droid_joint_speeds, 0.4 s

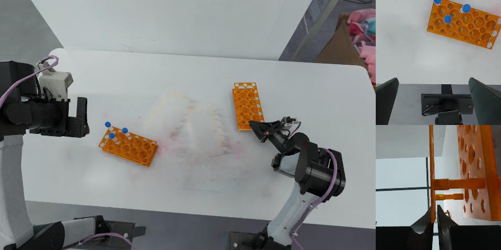R joints -18 131 48 78 -55 86, 454 -260 80, 80 60 -4, -4 -2 -100, 4. L joints 11 85 111 -88 4 11, 270 326 322, 48 2 -88, 0 -100 -3, 87. Camera 48 -17 854, 43 3 -90, 8 -100 1

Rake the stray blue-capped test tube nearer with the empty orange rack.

[-0.19, -0.19, -0.30, 0.03, -0.12, -0.06, 1.00, 0.00, 0.00, 0.00, 0.00, 0.00, 0.00, 0.00]
